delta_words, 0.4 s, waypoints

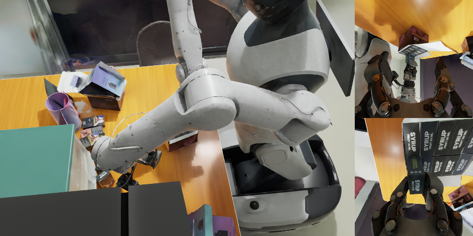R 31 1022 690, -4 100 1, -94 -3 -34, 26. L -117 944 460, 25 86 43, -89 3 46, 81. Camera 1155, -1 84 54, 100 1 0

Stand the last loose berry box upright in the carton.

R right 5 down 24 away 1 tipleft 1 close 26 L right 0 open 1
